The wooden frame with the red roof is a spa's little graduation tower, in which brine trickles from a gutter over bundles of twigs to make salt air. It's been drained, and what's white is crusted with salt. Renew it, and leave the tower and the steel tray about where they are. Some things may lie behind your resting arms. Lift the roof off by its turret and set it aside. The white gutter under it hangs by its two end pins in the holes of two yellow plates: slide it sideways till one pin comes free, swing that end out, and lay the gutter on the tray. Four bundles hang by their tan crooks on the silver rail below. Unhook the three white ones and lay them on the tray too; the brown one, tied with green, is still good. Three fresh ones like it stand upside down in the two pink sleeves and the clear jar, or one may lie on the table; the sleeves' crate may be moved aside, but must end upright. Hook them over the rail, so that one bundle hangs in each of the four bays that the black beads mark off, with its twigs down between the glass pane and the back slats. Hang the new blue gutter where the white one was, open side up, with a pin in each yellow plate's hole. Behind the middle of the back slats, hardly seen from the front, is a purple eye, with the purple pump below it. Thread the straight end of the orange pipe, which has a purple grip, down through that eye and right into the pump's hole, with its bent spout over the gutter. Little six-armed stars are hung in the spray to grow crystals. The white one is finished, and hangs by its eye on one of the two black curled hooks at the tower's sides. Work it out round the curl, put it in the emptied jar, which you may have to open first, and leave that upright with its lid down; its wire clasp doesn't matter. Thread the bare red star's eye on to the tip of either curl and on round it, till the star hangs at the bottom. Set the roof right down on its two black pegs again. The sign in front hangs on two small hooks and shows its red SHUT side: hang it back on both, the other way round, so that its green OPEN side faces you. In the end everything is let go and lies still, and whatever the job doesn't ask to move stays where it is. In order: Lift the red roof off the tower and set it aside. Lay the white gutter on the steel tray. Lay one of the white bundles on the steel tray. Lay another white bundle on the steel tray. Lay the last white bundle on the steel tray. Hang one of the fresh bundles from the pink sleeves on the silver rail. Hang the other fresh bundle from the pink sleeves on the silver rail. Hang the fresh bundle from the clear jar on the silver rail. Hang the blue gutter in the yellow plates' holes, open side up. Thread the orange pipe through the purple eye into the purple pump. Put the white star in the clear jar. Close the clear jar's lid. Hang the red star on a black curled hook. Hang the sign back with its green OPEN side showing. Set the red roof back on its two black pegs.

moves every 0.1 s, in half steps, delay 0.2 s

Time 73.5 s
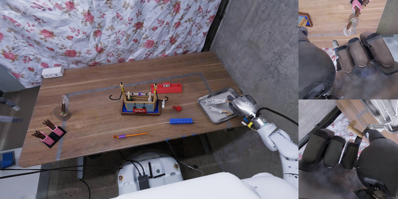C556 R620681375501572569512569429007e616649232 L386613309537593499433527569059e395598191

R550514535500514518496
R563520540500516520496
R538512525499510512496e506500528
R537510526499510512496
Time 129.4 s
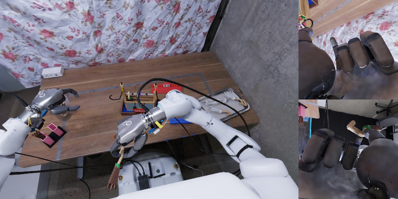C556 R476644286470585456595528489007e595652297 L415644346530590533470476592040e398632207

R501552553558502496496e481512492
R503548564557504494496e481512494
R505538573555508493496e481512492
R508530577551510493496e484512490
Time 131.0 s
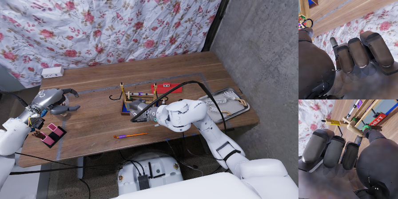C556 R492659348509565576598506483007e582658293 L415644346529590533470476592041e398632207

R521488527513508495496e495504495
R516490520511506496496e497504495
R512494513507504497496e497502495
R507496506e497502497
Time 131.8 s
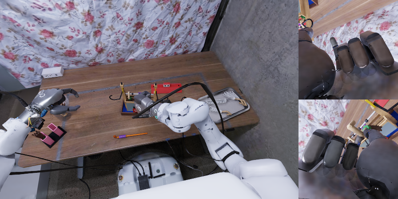C556 R498655356518554582597504476007e581659292 L415644346529590533470476592041e398632207

hold
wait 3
R498500508
R499500516
R499500522e531476529
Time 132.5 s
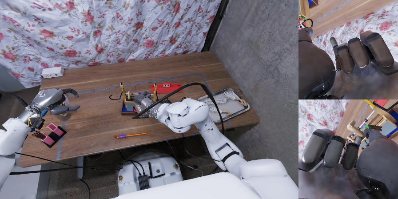C556 R498656356518555582597504476007e582658293 L415644346529590533470476592041e398632207

R500498520e541470536
R504498521
R502500519
R500500518e529474525
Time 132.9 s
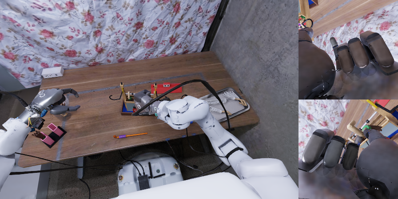C556 R498656359518555582597504476007e586655297 L415644346529590533470476592041e398632207

R501500513e535470528
R504500509
hold
hold
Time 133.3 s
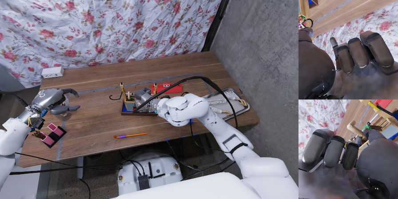C556 R498656362518555582597504476007e590652300 L415644346529590533470476592041e398632207

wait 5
R502498502498504500496
R502498502494506499496
R500496502492506498496
R499494504494506499496e511466535
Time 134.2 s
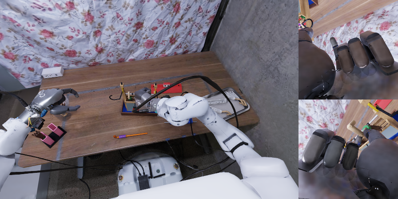C556 R498656362520556580597503474007e591650302 L415644346529590533470476592041e398632207

R500496510e524462532
R502498517
R501500513502500498496
R501502513504502499496
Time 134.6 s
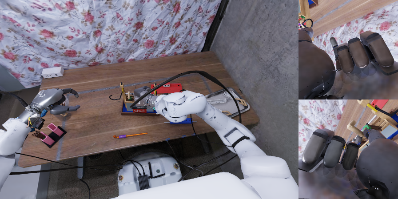C556 R498655363522558578596502472007e592646306 L415644346529590533470476592041e398632207

R501504513e520480511
R499508512504500499496e526476512
R503504515507500497496
R500510508
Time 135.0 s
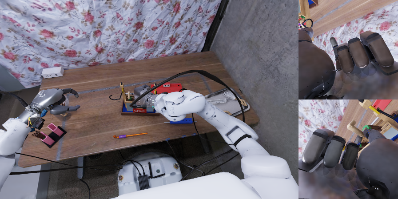C556 R498656367523555580595503470007e594644307 L415644346529590533470476592041e398632207

R499512506
R503516507
R502516502500500500496e515494497
R502516500e515494497
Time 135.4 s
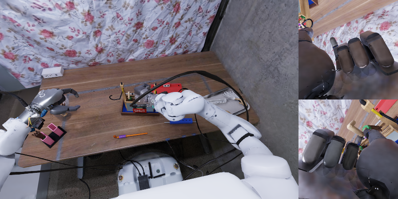C556 R498657368523554581596503471007e596643308 L415644346529590533470476592041e398632207

R502516500
R502514502
R502516500
R502520500
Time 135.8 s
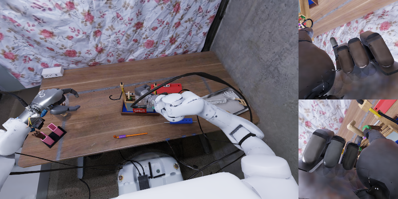C556 R498659369523553581596503471007e597642307 L415644346529590533470476592041e398632207

R502520500
R502522500
R502520500
R502520498
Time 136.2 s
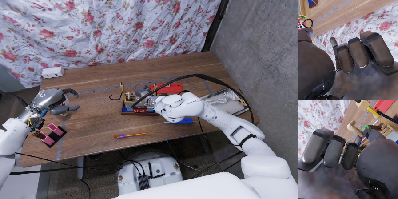C556 R499662370523553581596503471007e598643306 L415644346529590533470476592041e398632207

R502520500
R502522500
R502520498
R502520498
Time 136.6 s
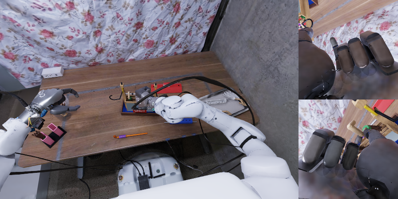C556 R499665371523553581596503471007e599644305 L415644346529590533470476592041e398632207

R500520500
R502522500
R502520498
R502520498
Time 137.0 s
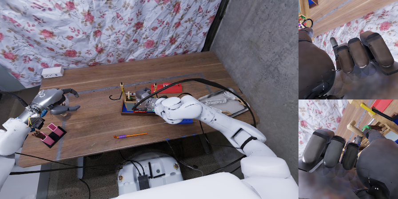C556 R499668371523553581596503471007e599644303 L415644346529590533470476592041e398632207

R502520500
R502522500496500499496
R502520500
R502518502496500499496
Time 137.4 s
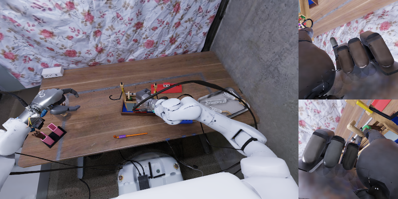C556 R499671372523554581596503471007e600645303 L415644346529590533470476592041e398632207

R502520502494500501496
R502520502494500501496
R503516503494500501496
R505514507492500500496
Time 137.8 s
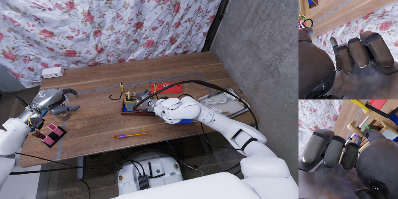C556 R499674372523556580596502471007e600645303 L415644346529590533470476592041e398632207

R504510511490502500496
R503504515492502498496
R502500517492500500496
R502502517490500500496
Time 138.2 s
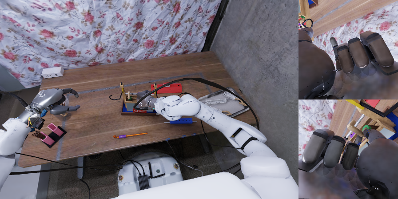C556 R499677373523562575596500471007e599644304 L415644346529590533470476592041e398632207

R502500517494502501496
R503500515494502501496
R502506511492500500496
R501508513492500500496
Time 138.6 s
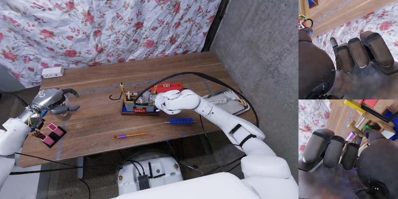C556 R500678375523566571596499471007e598643306 L415644346529590533470476592041e398632207

R500504508
R501506506
R499510504
R500514502
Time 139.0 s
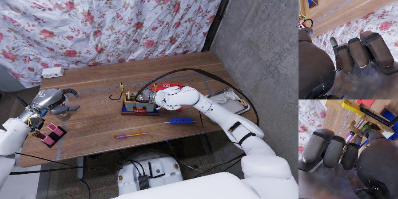C556 R500679377522569569596498471007e597642308 L415644346529590533470476592041e398632207

R500518498496500499496
R500514498
R498506498
R497502495
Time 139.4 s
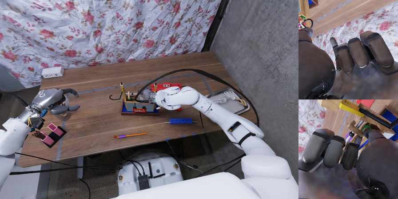C556 R500681378523569568596497471007e597642308 L415644346529590533470476592041e398632207

R499502496
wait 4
R498502498500500500514 L474510486
R498500500500500500508 L450522475
L433528471
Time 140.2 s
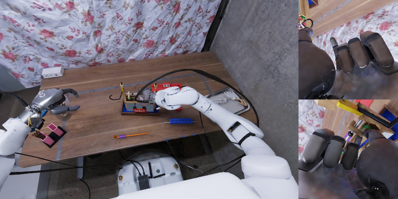C556 R500682378523569568596497471007e597642308 L414645345530590533471475593041e399632206

R500500500500500500511 L433528469502498498500
R500502498500500500511 L433528469
R500500500500500500505 L433530469498496498500
R495486485 L433528469499488494506
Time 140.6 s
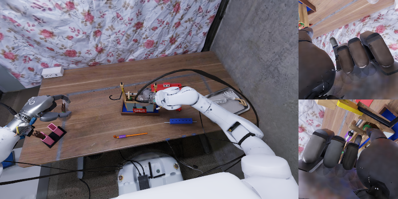C556 R500681378523570568596497471020e597642307 L402650339530589534471475592041e400633204

R492472472 L433526469501482488506
R485462466 L435528468501482486500
R505464460498504508500 L435528468501482486500
R524466454495510513500 L435528468501480486500
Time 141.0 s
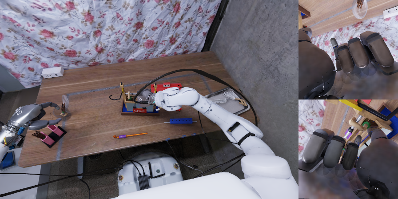C556 R499678373523570568596496471020e598643306 L389656333533587537461477589045e402634201

R541474452493514515500 L437528468501478484500
R545480461492514517500 L438526466501480484500
R549482474492516519500 L436528466501480486500
R551482480490518518500 L435528468501480486500
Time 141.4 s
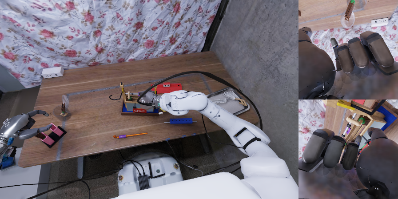C556 R504672364520575562593505464020e604643300 L376661326536583543446481582046e406637198

R550482486490516518500 L437528468501480484500
R549482492492516519500 L437528468501480484500
R550484496490518518500 L437526468501480486500
R547484498490518518500 L437524470501480486500
